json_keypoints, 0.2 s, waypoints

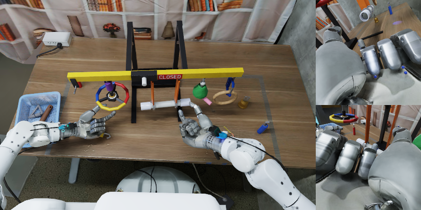R 417 -98 259, 81 54 25, 16 -60 78, 45, tips -60 -133 237, -57 -186 236, -27 -142 137, -6 -144 132, 16 -145 128. L 470 214 143, 39 -80 46, -14 -54 -83, 44, tips -52 143 228, -51 198 229, -21 153 128, -1 156 123, 20 157 118. Camera 0 -1 1015, 50 1 -87, 2 -100 0
{"right": {"points": [320.3, -161.9, 229.1, 411.8, -78.0, 233.7, 422.2, -117.0, 284.4], "thumb": [-59.6, -132.8, 237.4], "index": [-56.9, -186.4, 236.0], "middle": [-26.7, -142.1, 136.7], "ring": [-5.8, -143.6, 132.1], "little": [16.0, -145.0, 128.4]}, "left": {"points": [423.6, 310.1, 87.7, 466.0, 197.0, 116.3, 474.8, 231.5, 169.0], "thumb": [-51.9, 142.7, 227.9], "index": [-51.2, 197.6, 228.6], "middle": [-21.3, 152.9, 127.6], "ring": [-0.7, 156.2, 123.3], "little": [20.2, 157.2, 118.3]}}

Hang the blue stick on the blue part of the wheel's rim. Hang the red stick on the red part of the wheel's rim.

{"right": {"points": [313.9, -192.5, 227.4, 407.4, -110.0, 228.4, 414.8, -147.0, 284.8], "thumb": [-59.3, -133.5, 237.3], "index": [-56.6, -185.6, 235.9]}, "left": {"points": [427.2, 315.2, 89.7, 468.2, 200.5, 113.3, 476.3, 231.8, 167.3], "middle": [-21.3, 153.0, 127.5], "little": [20.1, 157.3, 118.2]}}
